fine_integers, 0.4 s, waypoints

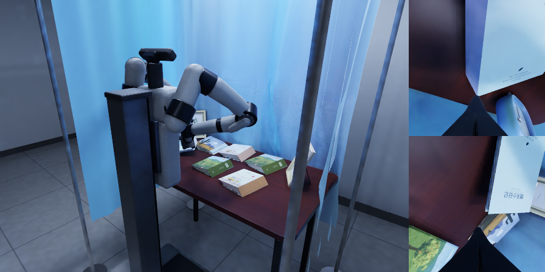R 271 114 111, 52 47 -72, 39 62 68, 0. L 406 345 103, -20 -2 -98, -82 -55 18, 0. Camera -636 -760 626, 72 60 -34, 64 -77 0
27118,11410,11083,8098,24796,9150,0,40647,34543,10346,26544,-14298,-2481,0

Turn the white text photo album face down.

27040,10649,10607,8184,24438,9627,28,41078,36121,10032,26889,-14398,-2312,0
